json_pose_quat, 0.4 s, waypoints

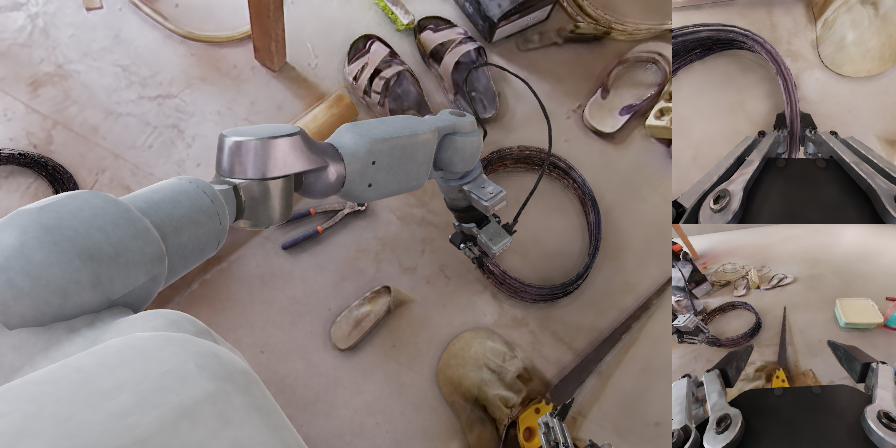R 418 -209 229, 81 12 -58, 14 -99 0, 101. L 500 69 29, -2 -57 -82, -100 1 2, 11. Camera 118 12 1202, 18 23 -96, 80 -60 0
{"right": {"position": [0.418, -0.209, 0.229], "rotation": [0.034, -0.886, -0.062, -0.459], "gripper": 0.101}, "left": {"position": [0.500, 0.069, 0.029], "rotation": [0.217, 0.673, -0.677, 0.204], "gripper": 0.011}}

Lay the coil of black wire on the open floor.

{"left": {"position": [0.490, 0.081, 0.111], "rotation": [0.217, 0.670, -0.678, 0.210], "gripper": 0.000}}
